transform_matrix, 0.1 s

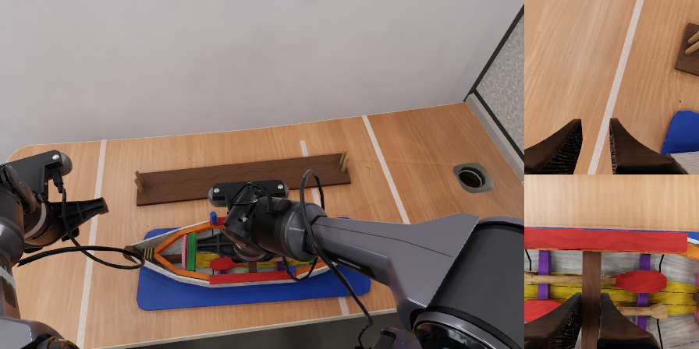R 217 -6 55, 26 0 -97, -5 -100 -1, 14. L 254 291 122, 30 16 -94, 31 -95 -6, 23. Camera -31 6 646, 56 -7 -83, -12 -99 0
right matrix: 0.965 -0.050 0.256 0.217 -0.051 -0.999 -0.003 -0.006 0.255 -0.011 -0.967 0.055; gripper: 0.014
left matrix: 0.899 0.315 0.303 0.254 0.276 -0.947 0.164 0.291 0.339 -0.064 -0.939 0.122; gripper: 0.023

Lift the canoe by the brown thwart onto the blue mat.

right matrix: 0.969 -0.050 0.240 0.214 -0.049 -0.999 -0.014 -0.009 0.240 0.002 -0.971 0.048; gripper: 0.000
left matrix: 0.899 0.315 0.303 0.254 0.276 -0.947 0.164 0.290 0.339 -0.064 -0.939 0.122
